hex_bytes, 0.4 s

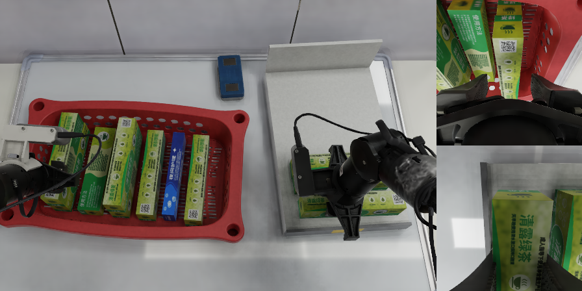R 203 760 244, -7 100 -1, -4 1 100, 26. L -314 734 301, 4 86 51, -100 0 8, 55. Camera 868, 0 90 43, 100 0 0

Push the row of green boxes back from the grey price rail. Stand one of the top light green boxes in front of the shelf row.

7DB8038E87F77EE7D3E7780080080080080080072C
